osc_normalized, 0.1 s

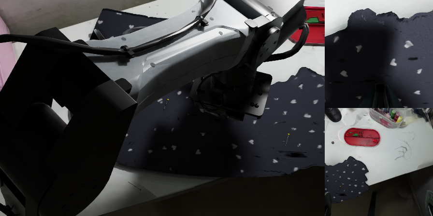R 279 -271 312, 47 1 -88, 3 -100 0, 98. L 265 -27 41, -3 2 -100, -29 -96 -2, 9. Camera -1 3 708, 38 10 -92, 3 -100 -9

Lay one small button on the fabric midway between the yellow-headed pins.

[0.000, 0.000, 0.000, 0.000, 0.000, 0.000, -1.00, -0.001, -0.001, -0.013, 0.000, 0.000, 0.000, 0.89]
